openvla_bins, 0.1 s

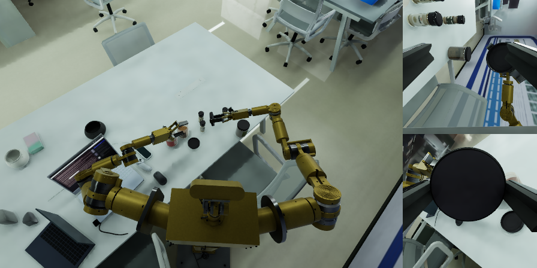R 56 -87 1340, -97 16 21, 15 -30 94, 83. L -93 -41 1355, 79 -29 54, 30 -59 -75, 89. Camera 1423, 1 -48 -88

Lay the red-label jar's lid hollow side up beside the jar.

128 128 128 128 128 128 119 144 124 115 103 145 114 255
